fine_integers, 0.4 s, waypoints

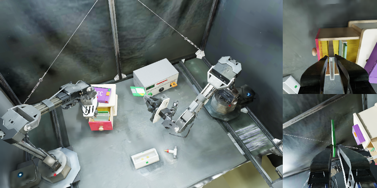R 97 -28 213, 96 26 0, -10 37 -92, 5. L 157 220 124, 1 1 -100, 94 -35 1, 10. Camera -480 242 1075, 56 -24 -80, -39 -92 0
9709,-2751,21311,-10717,12119,-7120,451,15652,22025,12398,25780,17952,146,997

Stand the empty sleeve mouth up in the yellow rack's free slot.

9768,-2738,21324,-10737,12213,-7054,0,15777,22068,11530,25711,17997,135,0
